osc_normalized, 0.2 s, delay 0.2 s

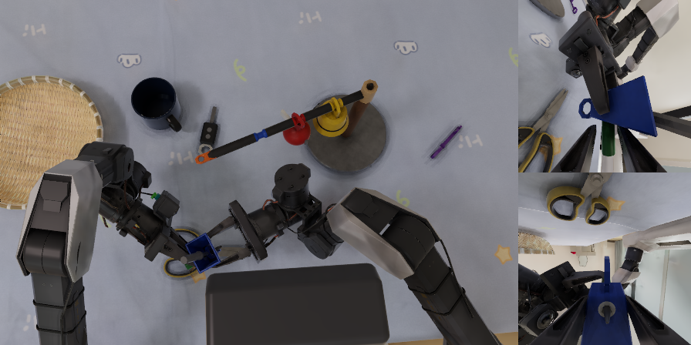R 242 110 130, -41 91 11, -91 -41 -1, 44. L 235 145 121, -58 -72 -37, -48 -6 87, 26. Camera 168 32 1002, 23 -2 -97, -8 -100 0

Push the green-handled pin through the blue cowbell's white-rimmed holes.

[-0.012, 0.007, 0.006, -0.004, 0.010, 0.008, 1.00, 0.082, 0.112, 0.056, 0.006, -0.007, 0.018, 0.44]
